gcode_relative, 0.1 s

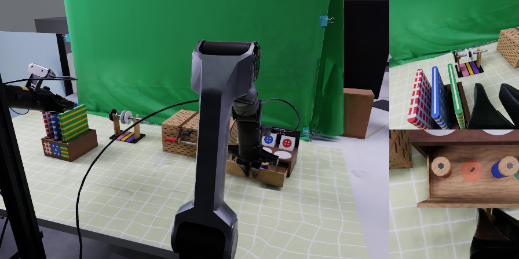R 387 -308 40, 31 -5 -95, -15 -99 0, 13. L 322 234 202, 91 -18 -38, -24 -96 -13, 25. Camera -370 -413 490, 87 31 -39, 34 -94 0

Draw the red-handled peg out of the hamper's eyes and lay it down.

T1 G91 G1 X0.0 Y0.0 Z0.0 A0.0 B0.0 C0.0 S0.0
T2 G91 G1 X4.9 Y-11.8 Z0.7 A2.4 B0.9 C-2.9 S26.1
